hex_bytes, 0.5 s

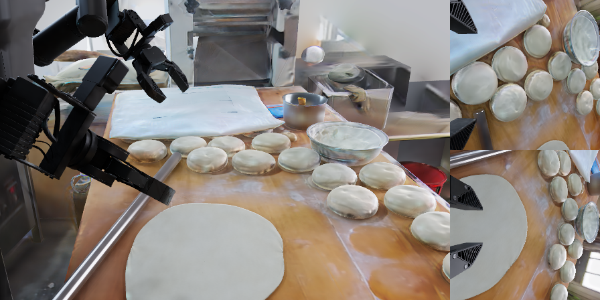R -104 342 621, 53 68 51, 72 -3 -70, 47. L -122 355 1142, 60 74 -31, -45 -1 -89, 108. Camera 487, 0 40 92, 100 0 0

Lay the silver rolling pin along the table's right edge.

6732BD9E4BBF6213FD93459AB988A066956FA55000
